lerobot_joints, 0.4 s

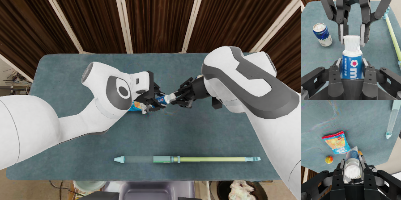R joints 3 0 0 -133 51 120 31, 488 -87 237, -3 67 -74, -96 18 21, 28. L joints 55 18 -77 -136 -52 150 66, 487 -38 204, 6 -70 -71, -100 -7 -1, 38. Camera 220 -12 859, 38 3 -93, 7 -100 -1
{"right_j1.pos": 2.6, "right_j2.pos": 0.2, "right_j3.pos": 0.3, "right_j4.pos": -132.7, "right_j5.pos": 51.1, "right_j6.pos": 120.2, "right_j7.pos": 31.5, "right_grip.pos": 32, "left_j1.pos": 54.7, "left_j2.pos": 17.6, "left_j3.pos": -77.4, "left_j4.pos": -136.2, "left_j5.pos": -51.9, "left_j6.pos": 150.2, "left_j7.pos": 65.6, "left_grip.pos": 44}

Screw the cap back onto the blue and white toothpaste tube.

{"right_j1.pos": 2.5, "right_j2.pos": -0.2, "right_j3.pos": -0.1, "right_j4.pos": -132.5, "right_j5.pos": 50.6, "right_j6.pos": 119.5, "right_j7.pos": 31.1, "right_grip.pos": 64, "left_j1.pos": 54.7, "left_j2.pos": 17.7, "left_j3.pos": -77.5, "left_j4.pos": -136.3, "left_j5.pos": -51.9, "left_j6.pos": 150.3, "left_j7.pos": 65.6, "left_grip.pos": 0}
